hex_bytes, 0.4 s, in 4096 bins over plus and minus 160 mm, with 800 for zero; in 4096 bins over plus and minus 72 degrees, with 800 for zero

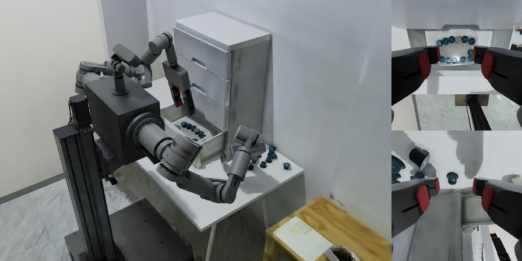R 212 1274 1586, -13 75 65, -98 -1 -18, 106. L -62 1085 1806, 18 97 13, 55 2 -84, 106. Camera 1316, 0 56 83, 100 0 0

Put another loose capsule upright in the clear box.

82C800872801800804011800800800800800800000
